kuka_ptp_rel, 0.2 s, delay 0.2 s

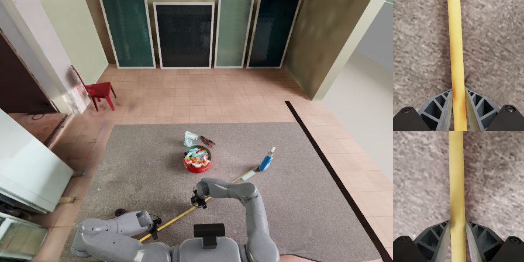R joints -15 -78 -28 -67 26 17 47, 393 21 20, -8 20 -98, 88 47 2, 15. L joints -15 -17 72 -112 -50 24 -10, 232 300 22, 8 -18 -98, -89 -46 1, 14. Camera -112 58 1326, 69 -3 -72, -3 -100 1

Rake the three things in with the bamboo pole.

R: PTP_REL {A1 -0.16, A2 1.57, A3 0.26, A4 -3.56, A5 0.51, A6 3.18, A7 -2.19}
R: GRIP(0.0)
L: PTP_REL {A1 -0.94, A2 0.36, A3 1.09, A4 0.31, A5 2.42, A6 -0.97, A7 -1.45}
L: GRIP(0.0)
